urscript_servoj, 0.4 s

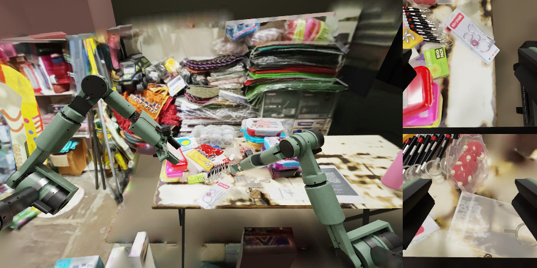R joints 138 -89 -92 -92 12 97 8, 714 -169 71, 61 19 -77, 29 -96 0, 63. L joints 21 81 -67 -78 -71 95 26, 644 85 196, 2 -64 -77, -100 -4 0, 75. Torso joints 505. Base. Camera 99 -2 626, 85 1 -53, 1 -100 0
servoj([2.4162, -1.5449, -1.6054, -1.6055, 0.2009, 1.6910, 0.1455]) # right
rq_move(41) # right
servoj([0.3652, 1.4108, -1.1647, -1.3588, -1.2405, 1.6612, 0.4620]) # left
rq_move(0) # left
set_torso([0.505])
set_base([0.000, 0.000, 0.0000])

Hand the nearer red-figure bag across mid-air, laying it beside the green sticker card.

servoj([2.4155, -1.5567, -1.6226, -1.5011, 0.1890, 1.5813, 0.1455]) # right
rq_move(39) # right
set_base([0.000, 0.000, -0.0002])
